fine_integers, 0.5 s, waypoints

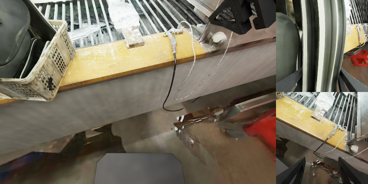R 491 -157 361, 71 25 -66, 58 -74 35, 62. L 604 485 255, 54 -46 -71, -4 -85 53, 56. Base. Camera 217 23 483, 52 -1 -85, 0 -100 1
49121,-15698,36136,25809,11145,12651,6235,60433,48533,25456,24848,1584,7386,5601,0,0,0

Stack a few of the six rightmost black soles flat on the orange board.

49144,-15686,36128,25816,11142,12647,6228,60309,48061,27326,25455,951,9005,3011,-2,-1,3
